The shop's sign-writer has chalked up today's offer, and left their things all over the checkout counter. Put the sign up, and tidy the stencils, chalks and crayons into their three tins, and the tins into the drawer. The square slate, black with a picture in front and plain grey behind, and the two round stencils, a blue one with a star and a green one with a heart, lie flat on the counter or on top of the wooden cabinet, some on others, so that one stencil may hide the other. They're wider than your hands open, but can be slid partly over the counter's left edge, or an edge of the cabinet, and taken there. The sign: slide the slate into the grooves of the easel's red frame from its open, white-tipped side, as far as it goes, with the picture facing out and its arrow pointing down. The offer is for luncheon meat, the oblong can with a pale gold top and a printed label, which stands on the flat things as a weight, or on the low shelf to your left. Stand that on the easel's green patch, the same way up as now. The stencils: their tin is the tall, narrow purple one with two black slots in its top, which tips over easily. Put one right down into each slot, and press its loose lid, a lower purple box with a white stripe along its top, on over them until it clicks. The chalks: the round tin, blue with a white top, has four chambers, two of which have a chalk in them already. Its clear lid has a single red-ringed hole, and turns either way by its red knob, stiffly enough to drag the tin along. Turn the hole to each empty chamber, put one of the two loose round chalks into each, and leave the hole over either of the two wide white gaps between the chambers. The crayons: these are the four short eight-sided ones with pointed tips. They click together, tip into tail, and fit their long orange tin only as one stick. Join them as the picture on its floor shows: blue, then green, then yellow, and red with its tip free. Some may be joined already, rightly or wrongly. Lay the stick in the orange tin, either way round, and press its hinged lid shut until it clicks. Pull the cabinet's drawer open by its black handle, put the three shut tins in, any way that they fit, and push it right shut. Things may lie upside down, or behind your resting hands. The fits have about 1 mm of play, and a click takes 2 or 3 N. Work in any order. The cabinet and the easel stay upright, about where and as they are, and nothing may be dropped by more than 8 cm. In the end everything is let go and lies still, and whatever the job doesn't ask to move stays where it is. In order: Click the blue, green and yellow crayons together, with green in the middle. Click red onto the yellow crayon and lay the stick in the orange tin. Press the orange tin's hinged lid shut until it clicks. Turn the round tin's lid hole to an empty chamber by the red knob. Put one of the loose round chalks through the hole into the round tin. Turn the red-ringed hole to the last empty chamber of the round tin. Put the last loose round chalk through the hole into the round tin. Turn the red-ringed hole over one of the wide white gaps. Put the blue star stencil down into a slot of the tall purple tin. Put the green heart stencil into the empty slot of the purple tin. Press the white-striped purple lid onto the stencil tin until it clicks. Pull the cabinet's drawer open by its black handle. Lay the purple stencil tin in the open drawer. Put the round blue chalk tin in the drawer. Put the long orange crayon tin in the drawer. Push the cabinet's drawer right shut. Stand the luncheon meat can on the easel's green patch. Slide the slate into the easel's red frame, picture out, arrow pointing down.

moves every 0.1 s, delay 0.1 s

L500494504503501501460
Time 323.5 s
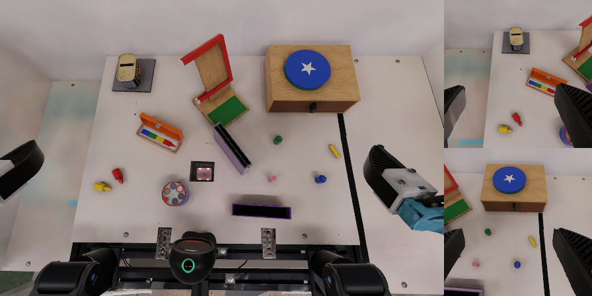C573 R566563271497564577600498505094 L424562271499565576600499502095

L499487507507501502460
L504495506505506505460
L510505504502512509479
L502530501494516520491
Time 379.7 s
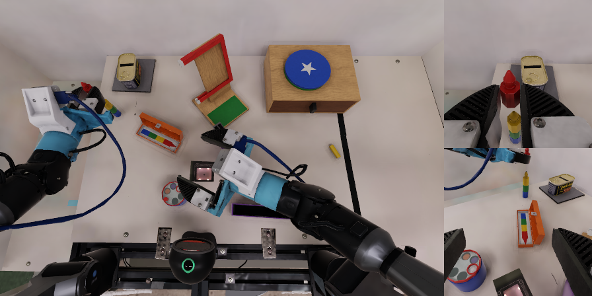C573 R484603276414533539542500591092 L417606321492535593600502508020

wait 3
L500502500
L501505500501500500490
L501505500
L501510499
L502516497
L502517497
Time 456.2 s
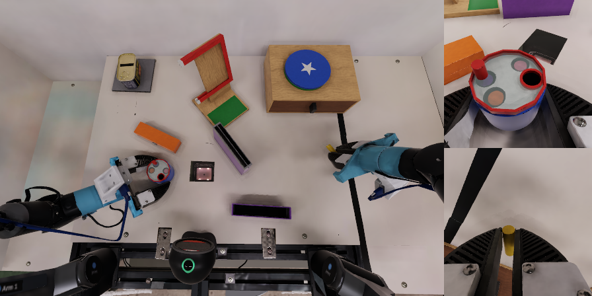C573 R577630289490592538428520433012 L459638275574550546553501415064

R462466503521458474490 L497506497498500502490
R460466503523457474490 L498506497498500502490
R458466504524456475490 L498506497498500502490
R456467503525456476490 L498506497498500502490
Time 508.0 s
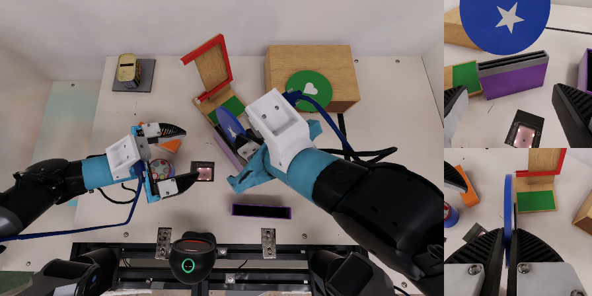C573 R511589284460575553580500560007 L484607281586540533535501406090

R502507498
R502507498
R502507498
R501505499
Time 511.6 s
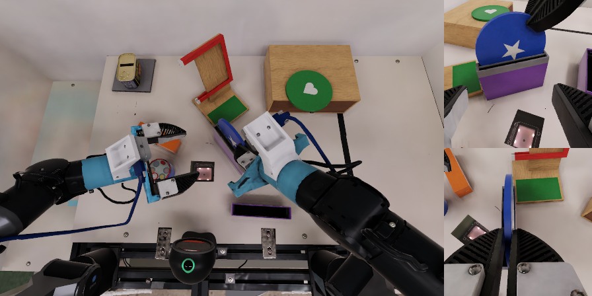C573 R512605283460575552580500560007 L484607281586540533535501406090

R499524501
R499524501
R499524501
R499517501
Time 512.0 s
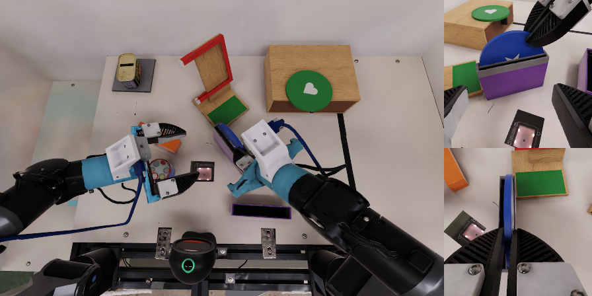C573 R512612283460575552580500560007 L484607281586540533535501406090

R499510500
R500504500
R500503500
R500503500
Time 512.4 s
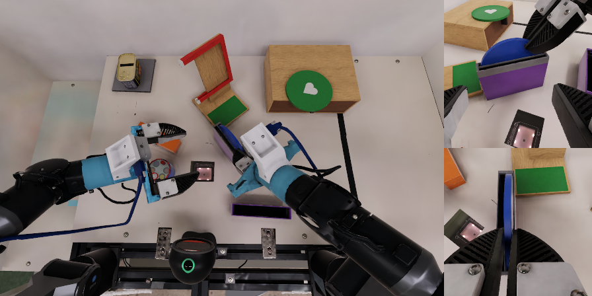C573 R512614284460575553580500560007 L484607281586540533535501406090

R500503500
R500503499
R500503500
hold
hold
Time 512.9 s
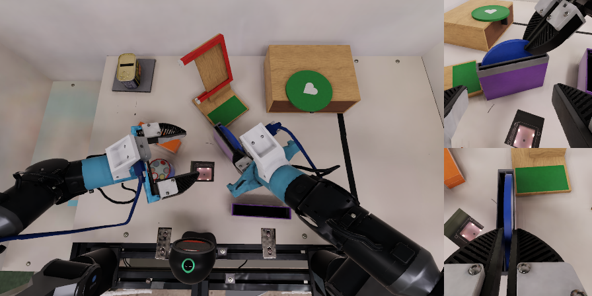C573 R512615284461576552580500560007 L484607281586540533535501406090

hold
R500500500500500500514
R500500500500500500514
R500500500500500500511
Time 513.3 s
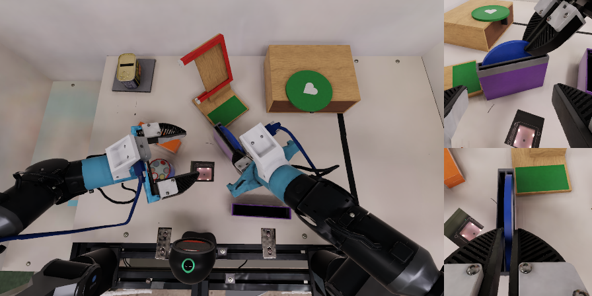C573 R511615284460575552580500560018 L484607281586540533535501406090

hold
hold
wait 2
R503488496
R505475494
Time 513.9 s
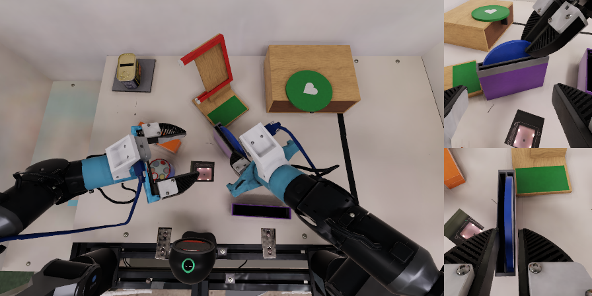C573 R512615283461576552580500560019 L484607281586540533535501406090

R504477495
R500482497
R499491498
R499494498
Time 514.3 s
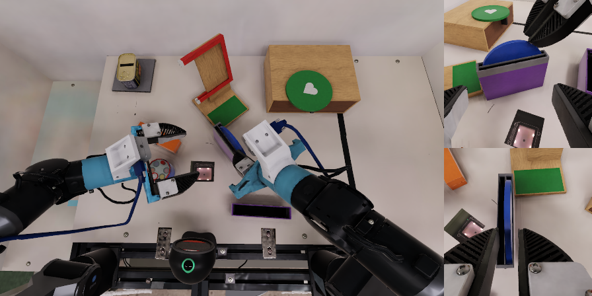C573 R513610283461576552580500560019 L484607281586540533535501406090

R499494499
R499494499
R499495499
R499496500
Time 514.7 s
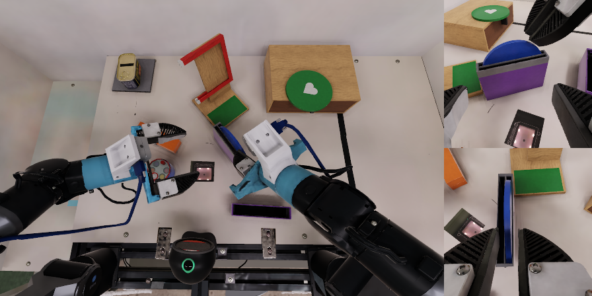C573 R513609282461576552580500560019 L484607281586540533535501406090

R499498500
hold
hold
hold
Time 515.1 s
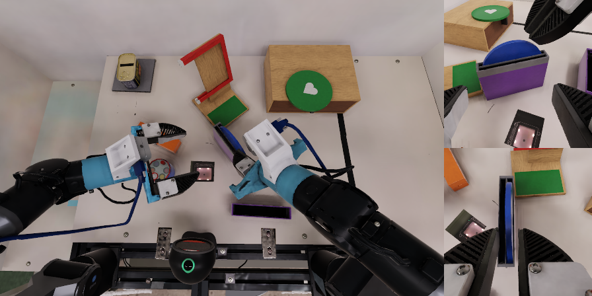C573 R513609282461576552580500560019 L484607281586540533535501406090

R504488503506498502517
R509475507513496504517
R521476516526492499509
R532485524534489493500
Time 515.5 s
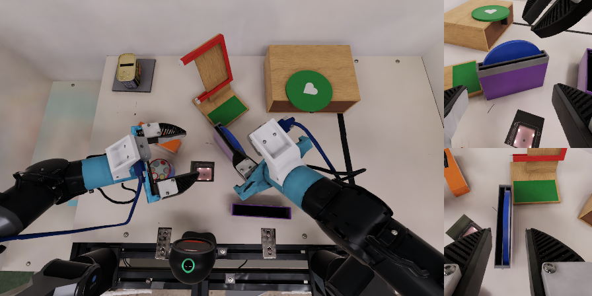C573 R514604284457570558578497562035 L484607281586540533535501406090

R541501529538488482500
R546509531539489474500
R542515528533491472500
R529512519524494477500
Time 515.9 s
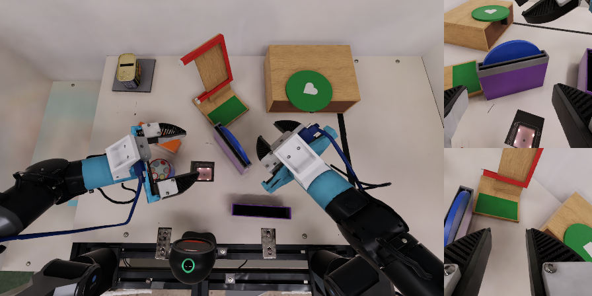C573 R528604293460551576567459562035 L484607281586540533535501406090

R531517520522496473500
R539524523521498468500
R548531526521499461500
R546532524517498459500
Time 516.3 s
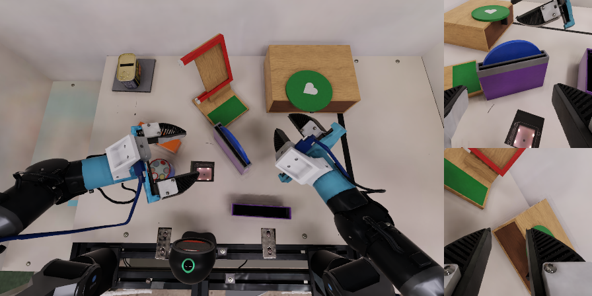C573 R540610301470541586544426551035 L484607281586540533535501406090

R543529522515499460500
R536525517511499466500
R531522513509500471500
R519514507505500482500
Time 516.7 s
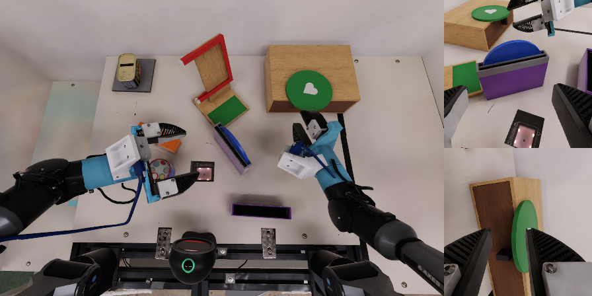C573 R554620310485536592503407536035 L484607281586540533535501406090

R510508502502500491500
R504504498
R503504497
R502504497
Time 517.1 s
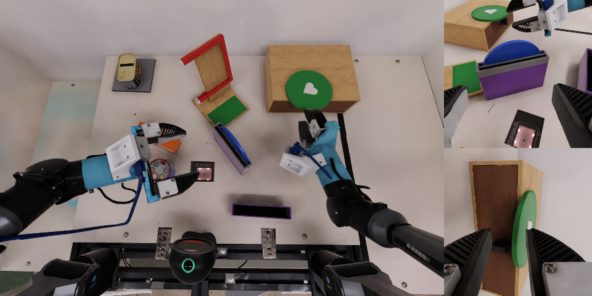C573 R556621311487534593495406534035 L484607281586540533535501406090

R502504497
R501504497
R501504498
R500502499
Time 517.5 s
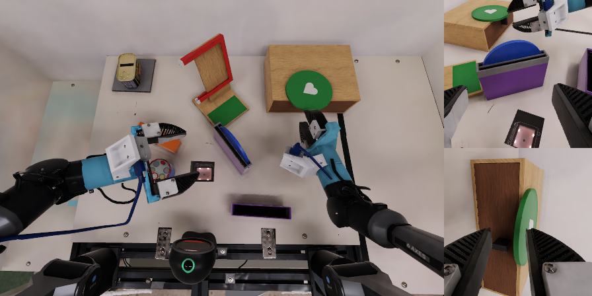C573 R557622310488535593495406534035 L484607281586540533535501406090

hold
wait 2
R499500508
R499500517
R500498524
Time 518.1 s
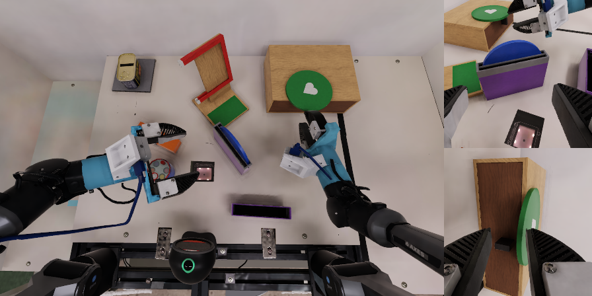C573 R557623311488535593496406535035 L484607281586540533535501406090

R501496528
R500497520
R499499511
R499500505
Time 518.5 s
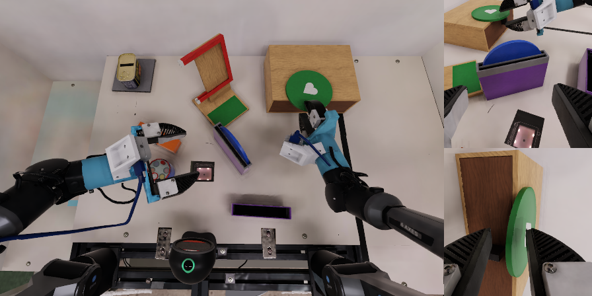C573 R558622318489535593496406534035 L484607281586540533535501406090

R499500503
R499499503
R499499504
R499499503
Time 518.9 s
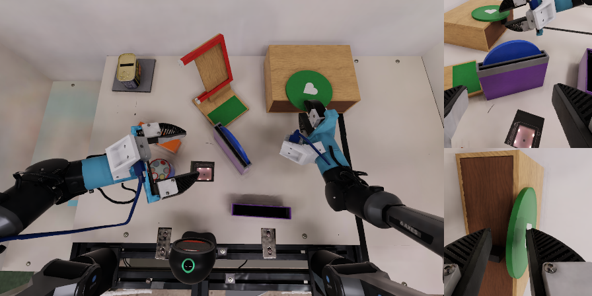C573 R557622318488535593496406535035 L484607281586540533535501406090

R499499502
hold
R499500500500500500465
R500499500501500500465
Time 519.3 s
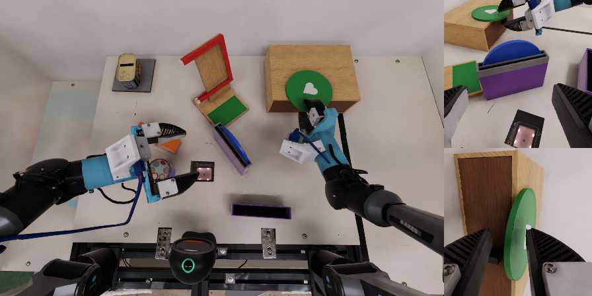C573 R557622319488535593496406535022 L484607281586540533535501406090

R500499500501500500478
R500505498498500500490
R499507497497500500491
R499507497497500500491
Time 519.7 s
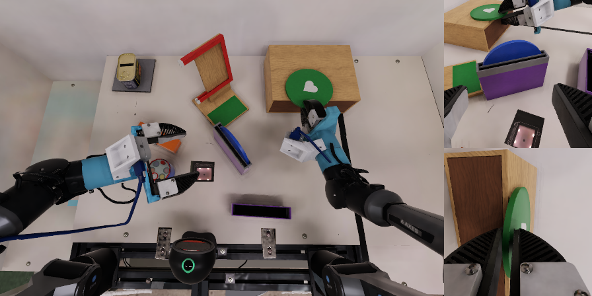C573 R557620320488532594497405532010 L484607281586540533535501406090

R500507497
R501507497
R501506497
R501506497
R501506497
R500505498
R500504498
R500504498
R500504498
R500503498
R500503498
R500503498
R500503499
R500503499
R500493499
R500483499
R500474499
R500467501
R500461503504500500491
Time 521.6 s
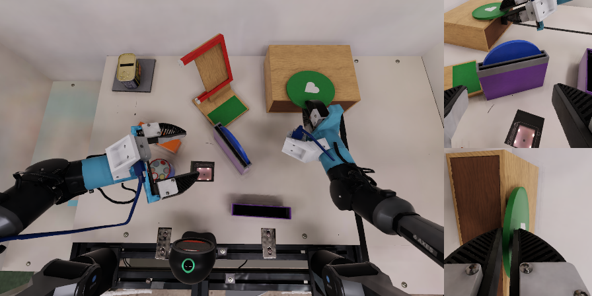C573 R558617317489539592496408538009 L484607281586540533535501406090

R500456505505500501491
R485449499504500513492
R470441493503501525492
R453432484499502537492
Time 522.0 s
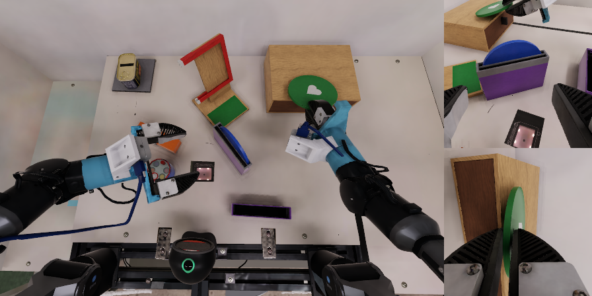C573 R555611313486545588505412546008 L484607281586540533535501406090

R444425479496503544493
R439422474490505547493
R437419472487507548494
R437417471483510546494
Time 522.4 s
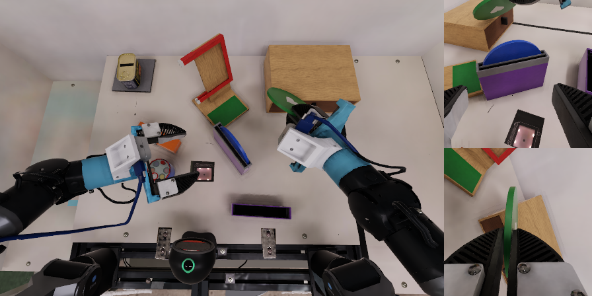C573 R536598301470555578543436563007 L484607281586540533535501406090

R438418469480513544494
R441425469478515538494
R444432470478515533494
R453450478481514524494
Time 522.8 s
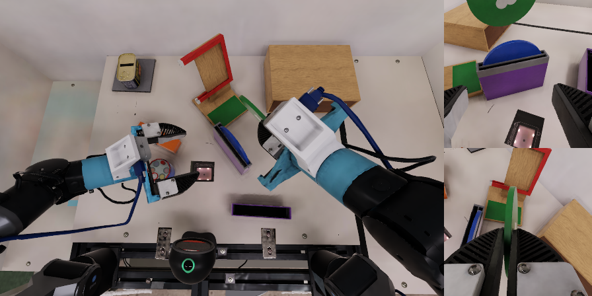C573 R520584289461566564569475568007 L484607281586540533535501406090

R461465484484512518494
R473473496494508512494
R482473505502504510494
R486471510508500509494
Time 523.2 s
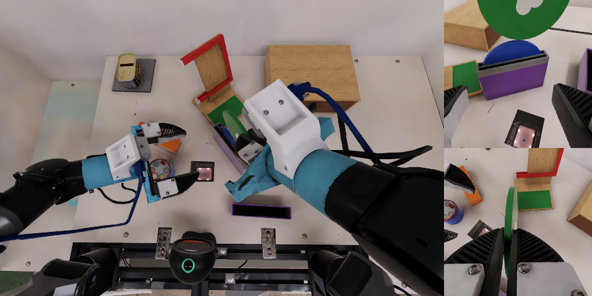C573 R511581280464578551581499559007 L484607281586540533535501406090

R486469513510499509494
R486468513511498510494
R486468513511498510494
R487472512510498509494
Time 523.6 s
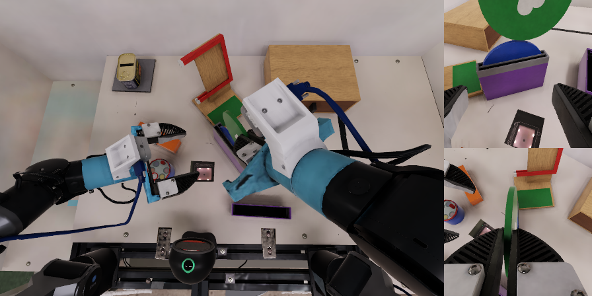C573 R510580281463576552581500559007 L484607281586540533535501406090

R490477509508498507494
R493484506506499505494
R497490503504499503494
R499496501
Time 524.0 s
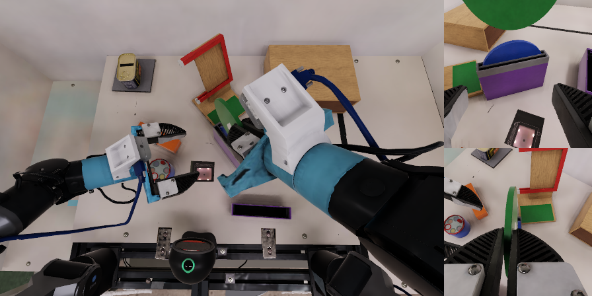C573 R507574283457570557580500560007 L484607281586540533535501406090

hold
hold
R500502500
R500502500
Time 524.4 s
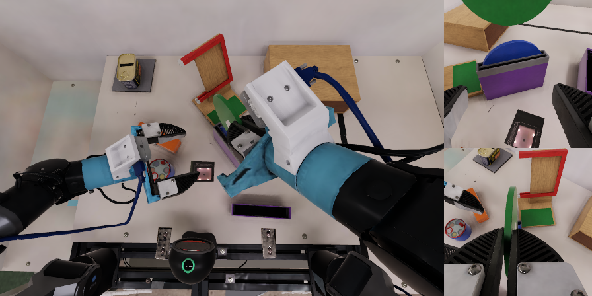C573 R507573283457570557580501560007 L484607281586540533535501406090

R500502499
R500502499
R500502500
R501502500
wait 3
R500508500499498500494
R500515500498497501494
R500519500498496501494
R500519500499495502494
R499515500500496502494
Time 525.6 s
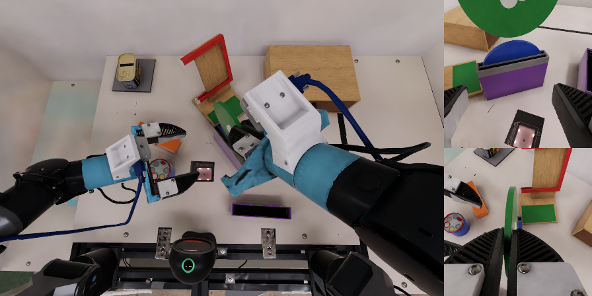C573 R508580283455571554578501563007 L484607281586540533535501406090

R499512500500498502494
R498510500
R499510501
R500511501
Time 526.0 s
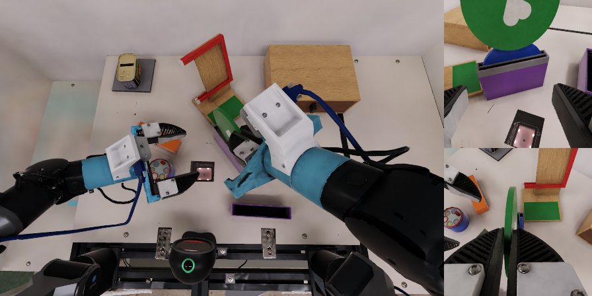C573 R508584283454571553576502565007 L484607281586540533535501406090

R500511501
R500511501
R499511502
R499506502
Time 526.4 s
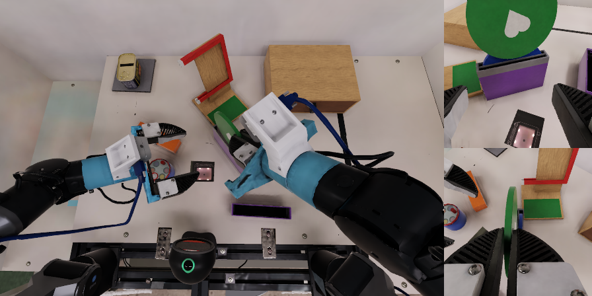C573 R508589283454571553576501565007 L484607281586540533535501406090

hold
hold
hold
hold
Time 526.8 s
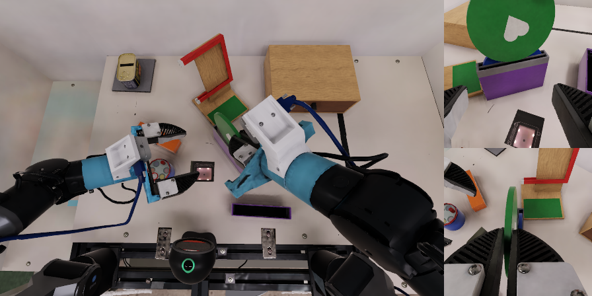C573 R508590283453571553576501565007 L484607281586540533535501406090

hold
hold
hold
hold
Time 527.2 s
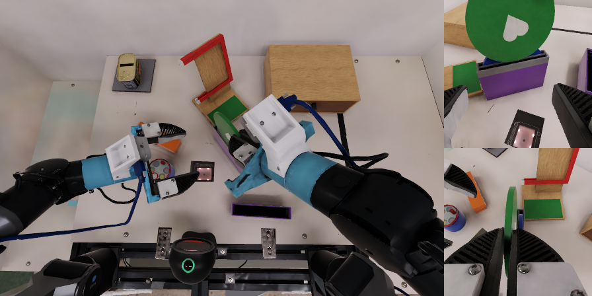C573 R508590283453570553576502564007 L484607281586540533535501406090

hold
hold
hold
R500500500
R500500499
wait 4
R499502500
R499504500
R499506500
R500507500
R500505500
R500503501
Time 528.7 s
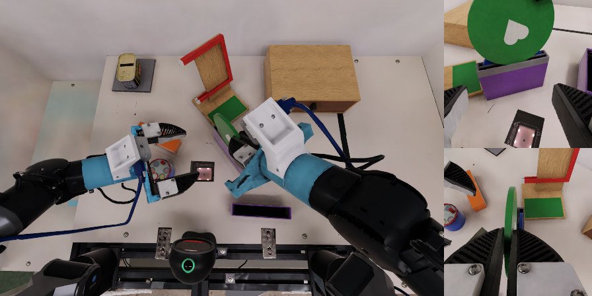C573 R508592283453570553576502564007 L484607281586540533535501406090

hold
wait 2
R499507500
R499513501
R500518501
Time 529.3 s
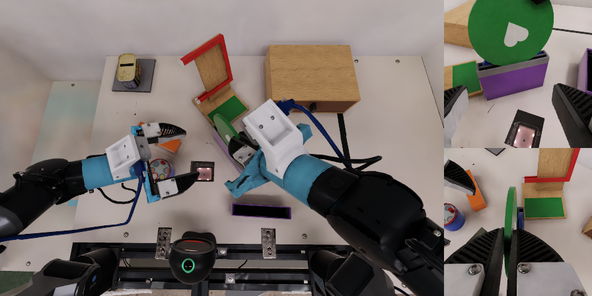C573 R508593283453570553576503564007 L484607281586540533535501406090

R500519501
R500520501
R500521501
R500522502
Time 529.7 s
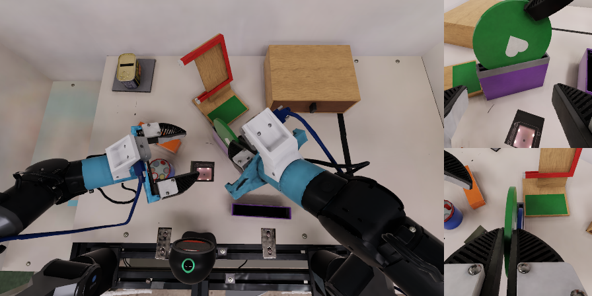C573 R508599283452570554576503565007 L484607281586540533535501406090

R500522502
R500523502
R500524501
R500518501
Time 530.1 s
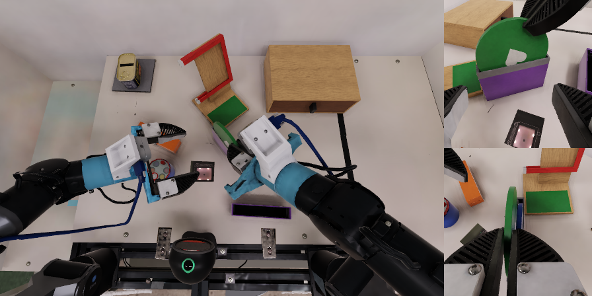C573 R507604283452569554576503565007 L484607281586540533535501406090

R501512500
R501506501
R501504501
R500504501
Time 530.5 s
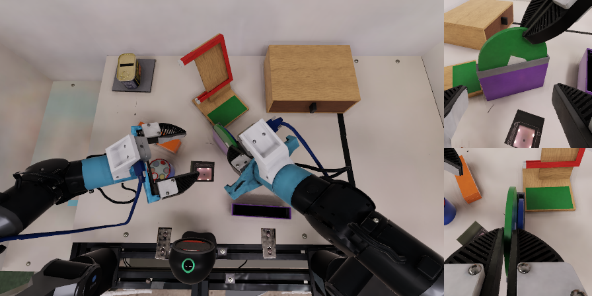C573 R508606283452570554576503564007 L484607281586540533535501406090

R500504500
R500503500
R500502500
hold
R501501500501500500514
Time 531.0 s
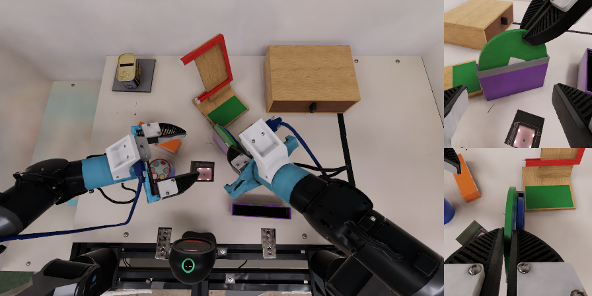C573 R508607284453570553577503564007 L484607281586540533535501406090

R501500500501500500514
R500500500500500500511
hold
hold
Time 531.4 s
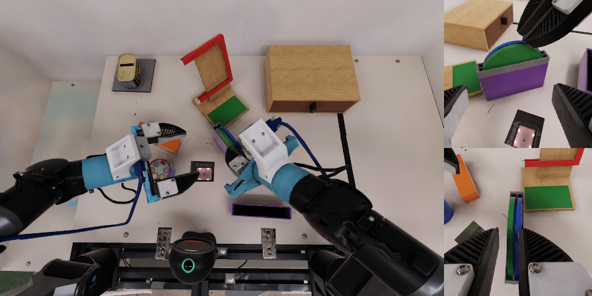C573 R508607284453570554577502564019 L484607281586540533535501406090

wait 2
R503487497
R505475494
R504476495
R502483497
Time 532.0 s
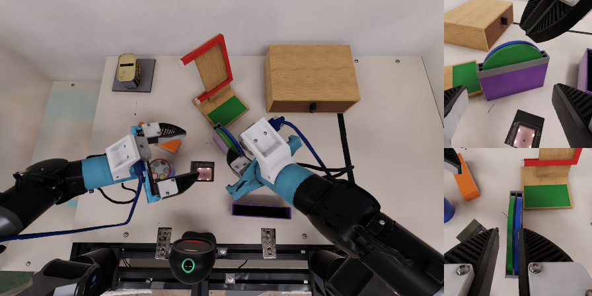C573 R509604283454571553577502564019 L484607281586540533535501406090

R500493499
R500496499
R499496500
R499496500
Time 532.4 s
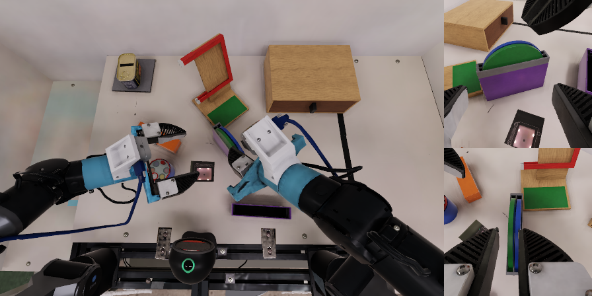C573 R509602282454571553577502564019 L484607281586540533535501406090

R499496500
R500497500
R500498500
hold
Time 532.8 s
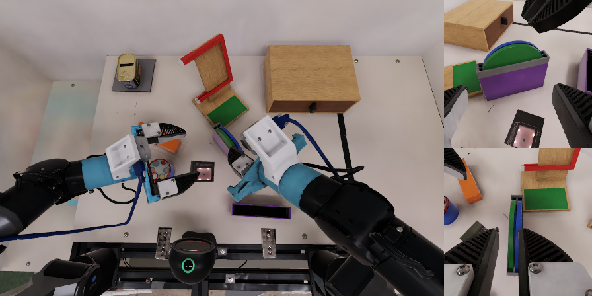C573 R509601282453570553577502564019 L484607281586540533535501406090

hold
hold
R512489500501504500500 L503483497509499500467
R523479500502507500500 L506467495518497500467
R539464499503513501500 L520452484531495502479
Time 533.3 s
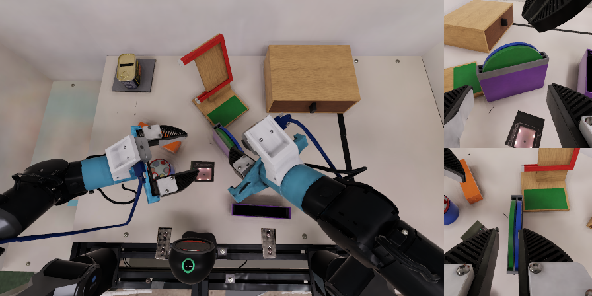C573 R511598282454570555578502563019 L485603281585538536535509407061

R551455500504517501500 L533447474539493505500
R558451500503520500500 L543461463529496513500
R541468501502514500500 L527481474514496512500
R541469500502514499500 L529491473505495516500
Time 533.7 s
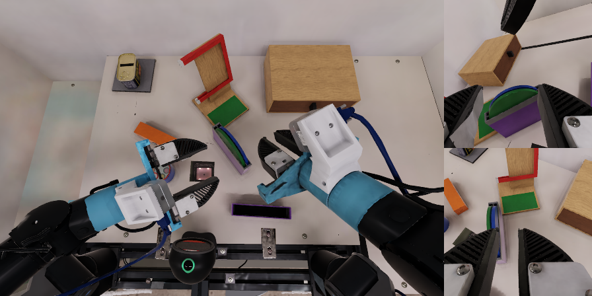C573 R524584282462566564587502550019 L498591271583531547532542415057

R527482500501509499500 L518493484501496512500
R533476500501511499500 L513494495499493511500
R523484501501508499500 L508505498493496514500
R515491501501505499500 L510512487489502516500
